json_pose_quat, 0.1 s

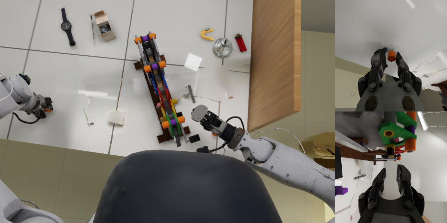R 372 -56 162, 44 90 -2, 2 1 100, 29. L 349 511 27, 2 0 -100, 61 -80 1, 23. Camera 177 14 1030, 21 2 -98, 11 -99 0
{"right": {"position": [0.372, -0.056, 0.162], "rotation": [0.154, 0.167, 0.694, 0.683], "gripper": 0.029}, "left": {"position": [0.349, 0.511, 0.027], "rotation": [0.005, 0.947, 0.320, 0.008], "gripper": 0.023}}

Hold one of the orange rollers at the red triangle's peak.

{"right": {"rotation": [0.153, 0.167, 0.694, 0.683]}, "left": {"position": [0.343, 0.510, 0.054], "rotation": [0.042, 0.953, 0.298, 0.038], "gripper": 0.000}}
